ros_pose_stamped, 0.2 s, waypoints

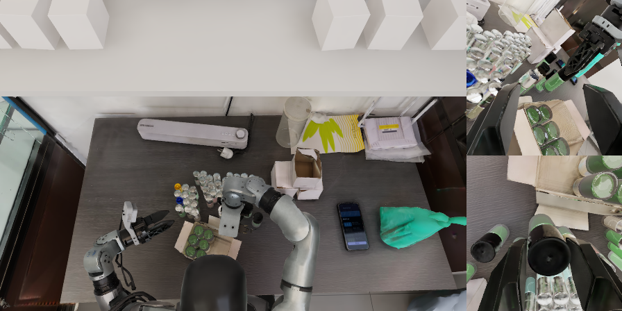R 258 -22 153, -21 2 -98, 20 98 -2, 30. L 251 160 183, 47 -88 -10, -62 -41 67, 52. Camera 53 -16 1038, 42 -1 -91, 0 -100 1
right_pose: {position: {x: 0.2579, y: -0.0218, z: 0.1527}, orientation: {x: -0.100, y: -0.990, z: -0.001, w: 0.104}}
right_gripper: {position: 0.0302}
left_pose: {position: {x: 0.2511, y: 0.1599, z: 0.1832}, orientation: {x: 0.732, y: -0.126, z: 0.410, w: 0.529}}
left_gripper: {position: 0.0521}

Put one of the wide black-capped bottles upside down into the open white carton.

right_pose: {position: {x: 0.2582, y: -0.0181, z: 0.1725}, orientation: {x: -0.129, y: -0.986, z: -0.011, w: 0.103}}
right_gripper: {position: 0.0000}
left_pose: {position: {x: 0.2559, y: 0.1474, z: 0.1872}, orientation: {x: 0.717, y: -0.129, z: 0.388, w: 0.565}}
left_gripper: {position: 0.0522}
